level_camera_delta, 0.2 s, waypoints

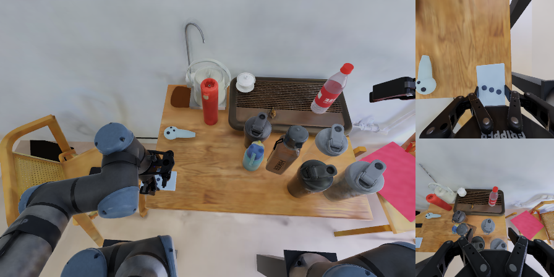R 368 347 271, 3 88 47, 100 -2 -3, 87. L -200 693 204, 7 100 -1, -6 -1 -100, 64. Camera 769, -3 88 46, 100 4 0

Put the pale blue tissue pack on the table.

R500500500500500500501 L501501499500500500460
